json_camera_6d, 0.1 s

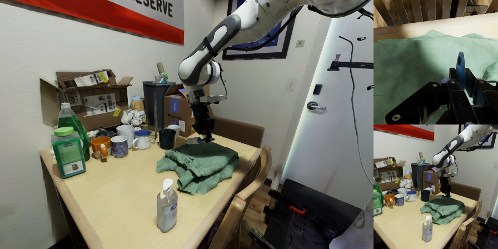R 98 66 649, 27 96 -4, -73 18 -66, 12. Camera 424, 5 -94 -33
{"arm": {"position": [0.098, 0.066, 0.649], "rotation": [0.624, -0.206, -0.754, -0.732, 0.184, -0.656], "gripper": 0.012}}

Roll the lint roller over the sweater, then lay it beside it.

{"arm": {"position": [0.095, 0.074, 0.652], "rotation": [0.622, -0.205, -0.756, -0.735, 0.180, -0.654], "gripper": 0.000}}
